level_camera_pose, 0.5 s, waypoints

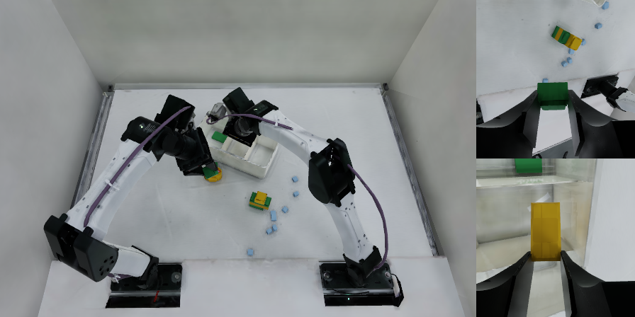R 30 872 613, -20 88 44, 40 -33 85, 29. L -81 728 411, 38 87 31, 87 -45 21, 31. Camera 969, 0 86 52, 100 0 0
R507718403480588544540467585029 L480682353538587531587455521031

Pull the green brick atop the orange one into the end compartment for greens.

R506723405478587544539466586000 L480682353538587531587455520000
